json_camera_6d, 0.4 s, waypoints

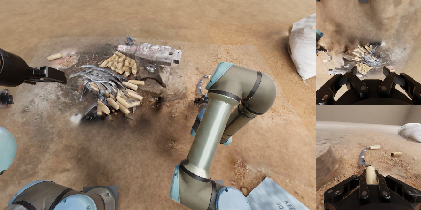R 342 -41 1024, 27 -35 90, 95 26 -18, 32. L -335 -75 426, -3 3 100, -100 3 -3, 88. Camera 957, 2 -50 -87
{"right": {"position": [0.342, -0.041, 1.024], "rotation": [0.167, -0.899, -0.405, 0.949, 0.258, -0.182], "gripper": 0.032}, "left": {"position": [-0.335, -0.075, 0.426], "rotation": [0.031, 0.999, -0.027, -0.999, 0.030, -0.034], "gripper": 0.088}}

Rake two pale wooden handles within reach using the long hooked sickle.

{"right": {"position": [0.355, 0.011, 0.996], "rotation": [0.162, -0.902, -0.401, 0.949, 0.254, -0.188], "gripper": 0.000}, "left": {"position": [-0.335, -0.075, 0.426], "rotation": [0.031, 0.999, -0.027, -0.999, 0.030, -0.034], "gripper": 0.088}}
